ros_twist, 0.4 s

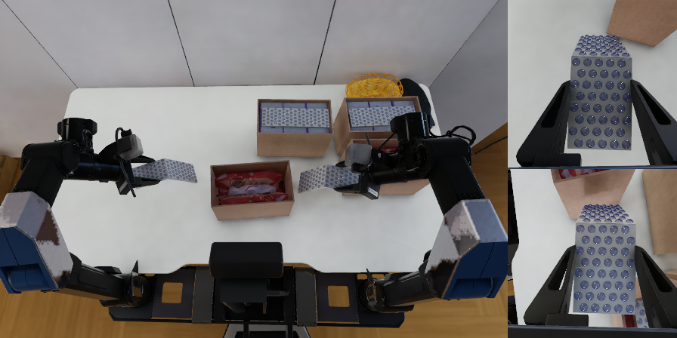R 248 -198 189, 12 69 -71, 99 -15 3, 55. L 269 248 159, 23 -66 -71, -93 -37 5, 56. Camera -12 -16 861, 38 2 -92, 2 -100 -2

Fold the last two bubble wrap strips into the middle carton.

right_twist: {linear: {x: 0.015, y: 0.004, z: -0.002}, angular: {x: 0.01, y: 0.01, z: 0.30}}
right_gripper: {position: 0.044}
left_twist: {linear: {x: -0.047, y: -0.044, z: 0.018}, angular: {x: 0.00, y: 0.00, z: -0.33}}
left_gripper: {position: 0.045}
